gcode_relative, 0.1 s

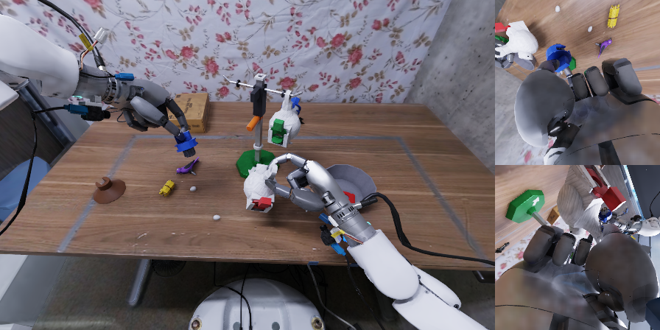R 418 -18 181, 19 98 -11, -97 17 -17, 21, tips -38 -145 234, -38 -176 234, -13 -138 139, 5 -143 129, 24 -148 124. L 497 177 229, -29 -50 -82, 90 14 -41, 10, tips -51 158 221, -51 176 222, -25 148 130, -6 152 122, 12 163 111. Camera 111 24 538, 69 1 -73, 0 -100 -1

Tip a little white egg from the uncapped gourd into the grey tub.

T1 G91 G1 X2.5 Y-26.5 Z2.9 A5.2 B3.3 C-1.7 S0.0
T2 G91 G1 X0.6 Y0.8 Z-0.4 A0.1 B0.1 C0.2 S0.0
